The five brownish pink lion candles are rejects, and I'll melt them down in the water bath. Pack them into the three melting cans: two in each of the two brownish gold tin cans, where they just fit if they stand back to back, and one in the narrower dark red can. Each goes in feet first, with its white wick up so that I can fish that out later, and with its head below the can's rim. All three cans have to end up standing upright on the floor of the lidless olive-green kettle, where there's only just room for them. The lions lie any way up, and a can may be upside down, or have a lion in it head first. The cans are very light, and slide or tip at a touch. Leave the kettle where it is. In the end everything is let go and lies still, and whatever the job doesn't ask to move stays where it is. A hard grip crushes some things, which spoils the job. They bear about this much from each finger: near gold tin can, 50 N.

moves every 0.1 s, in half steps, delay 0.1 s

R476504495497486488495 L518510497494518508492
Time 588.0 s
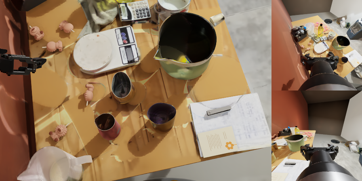C570 R587669318480528594598498522103e594677163 L421636323516584552596499471104e431533206

R455508489495472478495 L534522496489534513492
R433510484494456466487e602412502 L556532499485550519484e459504544
R421516479491448455489e621392519 L566540498480562525484e458506560
R415520477489444451484 L572544504481568521484
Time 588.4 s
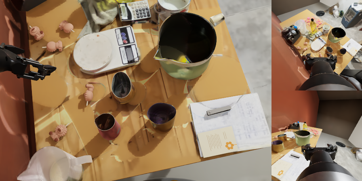C570 R576671316464536586587481545094e606668165 L429642321518591538583506445090e428534212

R411516477491442453489 L570550508481570517484
R411514477491442453484 L563560514481570511484
R413514477491442453489 L563564522484572507484e467530618
R411514479491442453484e584358635 L556572529486572501484e458546630
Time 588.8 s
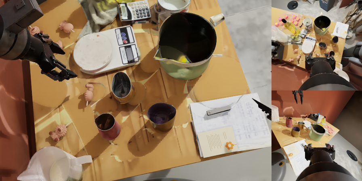C570 R557674311448558563550461577076e627645181 L442654322521597514543504410068e425537232

R413514479491442453488e565328656 L556576537486572493484
R413514477491442453484 L547584545485572487484
R415514479493442451488 L543588551485570481484
R417516479493442451484 L535588556487564477484
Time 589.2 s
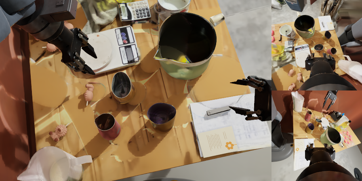C570 R538677306450579536500459591058e637610213 L453670328528595490489493401047e420549260

R417516481491442451488 L531588560487562475484
R417516481491442453484 L521568551491546479484
R415514483493442453489 L513550545495530486489
R417512485493446455485 L506520526498516494494
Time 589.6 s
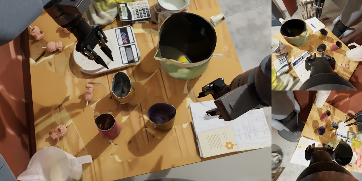C570 R521681300471595512449474582039e616576249 L459686336534588468450489414026e420571284

R417510487493448457489 L505508514
R436506492494460470489 L502498504
R454504497497472480494 L502500500
R480502503499488490500 Le488504497
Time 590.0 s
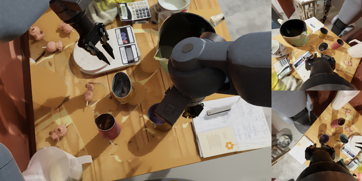C570 R507683297495600501421495561025e587563270 L459688339534588467446489416022e421576287

R490500503 Le488504497
R500498504
hold
hold
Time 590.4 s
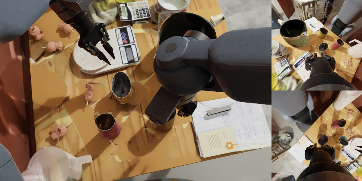C570 R505683297498600500418498558023e581563272 L460688339534588467446490417022e420576287

hold
R500524500
R498550498
R500564496
R502564494
R502554498
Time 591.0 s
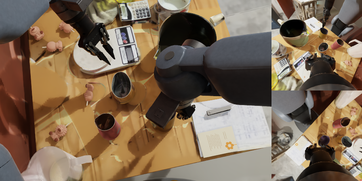C570 R504692297497600500419498558023e580567276 L460688339534588467446490417022e420576287

R500546496e500540528
R500524500502500498492e507532518
R498508498500500500492
R498500500500500500487
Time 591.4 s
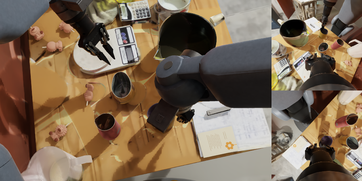C570 R505700297498600501419498558019e579573280 L460688339534588467446490417022e419576287

R500500500500500500489
R500472502502500500491
R502444502502500500494e525484477
R517412525514508507500e561470450
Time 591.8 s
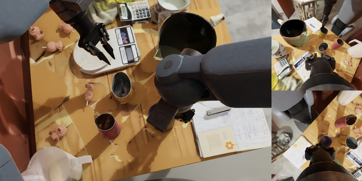C570 R505696297498600500419498558004e582571278 L460688339534588467446490417022e419576287

R533396546525518514500
R547388557531524516500
R550390561533526516498
R552400575525534514498
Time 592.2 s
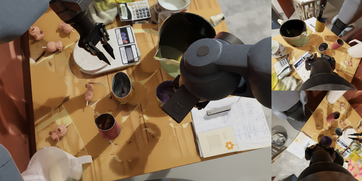C570 R512675306491598518429481567004e596566265 L460688339534588467446490417022e419576287

R551410587515540511498
R548436611498550506498e478476495
R543456627482558503498e436472532
R536476634472558498498
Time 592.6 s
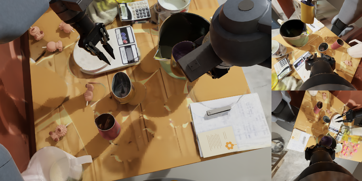C570 R523660327494597522458477588003e597563260 L460688339534588467446490417022e419576287

R528492630464556498498
R520500601472544498498
R515498581482532499498e423512550
R508498541492516502498e455500521
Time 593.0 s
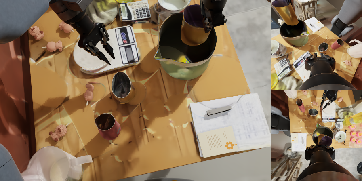C570 R527659344499600503485497599003e583564272 L460688339534588467446490417022e419576287

R507498522
R504498504
hold
hold
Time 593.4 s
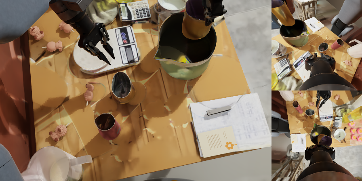C570 R527659348499600501489499599003e578564274 L460688339534588467446490417022e420576287

R502518502 L517512485
R502536500498500500498 L534526472
R502554494 L540538460500500500500
R500560498 L536544462
R502564496e493514514 L526542469
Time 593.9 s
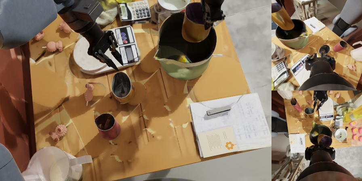C570 R527666349499600501489499599003e578566276 L466694334535588468447491416022e421575287

R504568496e493514514 L517540477
R506572498 L507526486498500500492
R504576498 L500510492498500500492e488508501
R504562496 L500500500500500500487e486506497
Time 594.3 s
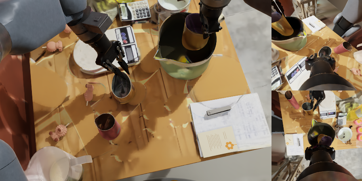C570 R528682349499600501490499599003e578571280 L469700331535588467446490416016e422577288

R504548496 L502500500500500500489
R502524498500500500514 L502500500500500500491
R502510498500500500511 L500500500500500500495
R500472500500500500508 L500476500500498500495
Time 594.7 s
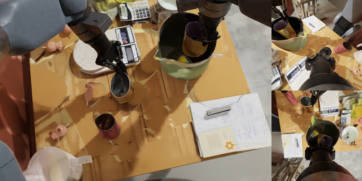C570 R529688349499600500489499599008e578574281 L469700331535588467446490416006e421577288

R500444498 L500450500500498500495
R470434470501502512500 L515416511498486498495
R440442438503502524500 L531398518496474496495
R421456407500500532510 L543386525494464494495
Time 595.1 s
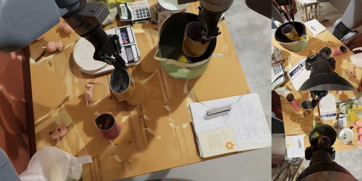C570 R525678345493600501491498600013e581570277 L471688331538587468453488413006e420572284

R410466394500500536509e557476447 L548384527492456492495
R408476392500502534507e547478451 L558392533492450494495
R412482393500504528500 L566398536494448496495
R408496392499512524500 L588426539500446502495
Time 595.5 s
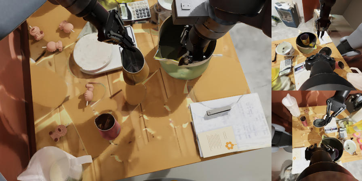C570 R504670324466594503497495600022e593566268 L484664339553583481490484402006e420562277

R402506394499518522500 L604450542502442506495
R400526396497524514500e474480502 L600482530501450510495
R402536398494530508500e435462514 L587504527505460512495
R413544413496532500500 L565512518503472510495
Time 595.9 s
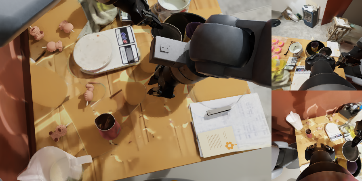C570 R485672308455589510515497599022e593566267 L501658348552586502526486405006e427555272

R420548425496532498500 L546508509502482508495
R439540440494522496500e403472522 L520502507502490504495
R458530457496514498500e421476511 L508498498
R483512487500508498500
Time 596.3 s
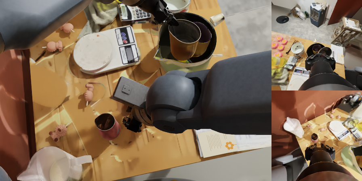C570 R469680294459590517538500593022e576561272 L509660350547588509538489408005e434554273

R497506490
hold
hold
hold
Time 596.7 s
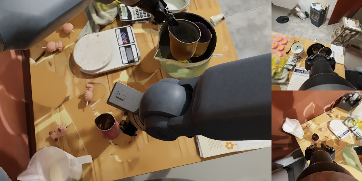C570 R469681293460590516538500593022e572560273 L509660350547588509538489408005e434554273

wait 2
R477512509 L500516502496498502495
R457524519502498500500 L500532506490496503495
R449536523 L502550504492496502495
R451542523e461552550 L498554504
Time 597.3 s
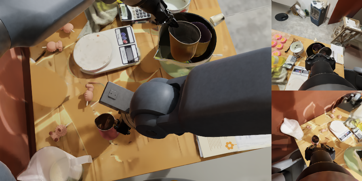C570 R464684295460590516537500593022e567562276 L510663351546589507540486409005e435555275

R463544516e477558547 L498562498
R473542508 L500568496
R488524503498498502492 L508576492
R498510502500500500492e511524515 L513582489e496544538
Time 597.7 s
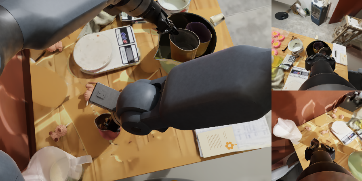C570 R457693298459590516536500593020e561571284 L510677351546588507541486410005e435561280

R502502502500500500487e515524511 L511572489e488544533
R498500496498500502489 L509556490
R500500498498500500491 L506528496500502500514
R498500498500500500495 L502512498500502500511
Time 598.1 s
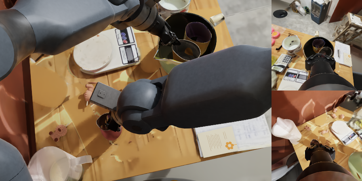C570 R457693298459590516537500593006e563574285 L511688350546589506541486410007e434566285

R500474502500500500495e518500497 L500474502500500500508e484498495
R502448502500500502495e529486488 L498446506e483486485
R512428535497506520496 L467428524522514507516
R524422564494510536496 L430430536541530514516
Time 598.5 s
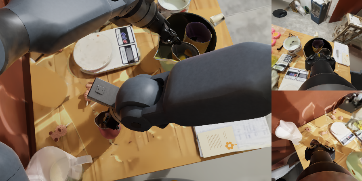C570 R457686299457589516537502593006e568574284 L510681351545589508539489409017e431565282

R541424591491518548496 L406442532551538519528
R545430593489518551496e632550462 L396454530555540521520
R552438597489516547496e608548462 L397462516549544525512e450462435
R554438603492512542496 L395468506544548529500e454468437
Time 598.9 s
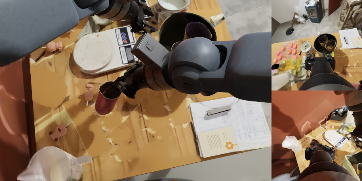C570 R465668319428567516542523588006e595581277 L488668360536587533505533406047e423553268

R562444606494504526496 L402474490538550534500
R570450608499498514496 L403480476532550540500
R578456611506486496496 L410488463525552544500
R588468609509478483496 L409494453519552547500
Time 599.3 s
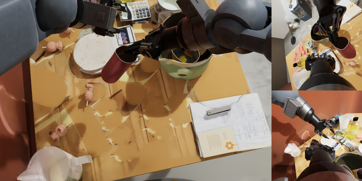C570 R478658337420560510534529590006e602584274 L468663357526586544458551425047e418547256

R592470612516472467496 L413504445513554547500
R596478608521466455496 L415512443509554547500
R588478599521466451496e388442531 L420536437499558544500
R585480591521468453496e388456529 L426554433490560541500
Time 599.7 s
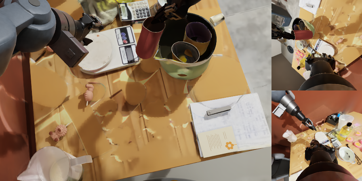C570 R496654355440580499513511598006e589578279 L451665346513590542416533456047e418543248

R566484570518476465496 L432582434476558533500
R547488553511484477496 L444602435466556528500
R524496527505492486496 L453608445461546524500
R507500514 L467604452459540518500
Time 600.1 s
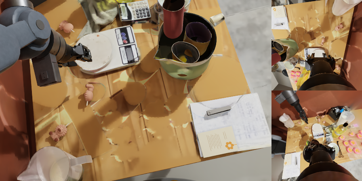C570 R505652365457590499500501600006e575573282 L438684332505598517401507491047e417547255

R504502502 L478578471469530512500
R504504500e512508501 L485556481479518509500
R502504500e512510503 L492526494492508506500
L498510498e513502511
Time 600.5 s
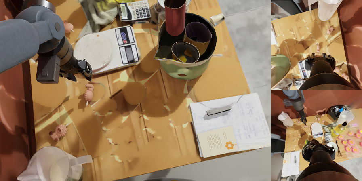C570 R506652365457590499500501600006e574574283 L435695327500600501400500506047e417554266

hold
L496502500
L494502500
L496502500
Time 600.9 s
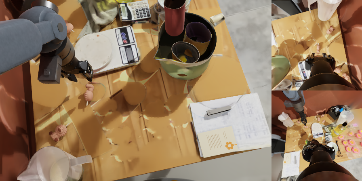C570 R506652365457590499500501600006e575574283 L436696327500600500400500506047e419554267

hold
hold
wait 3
R496514502502502500496 L500524498
R490528501 L498548498
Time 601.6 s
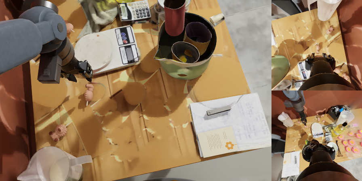C570 R506652365457590500501500600006e575575283 L435697327499600501400499506047e419555268

R490546497 L500562492496500498500
R494556498 L502564494
R498564498 L504554500e514526533
R500568498 L504544498e516520527
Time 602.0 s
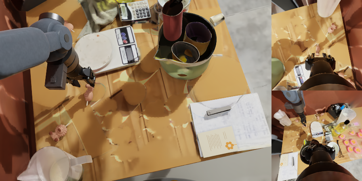C570 R504663366457590501501500600006e576579285 L435710327501600499400501506047e419561275

R500576496 L500522500500500500492
R500582496e515546517 L498508498500498500492
R500570496e515544515 L500500502500500500484
R496552498 L500500500500500500484
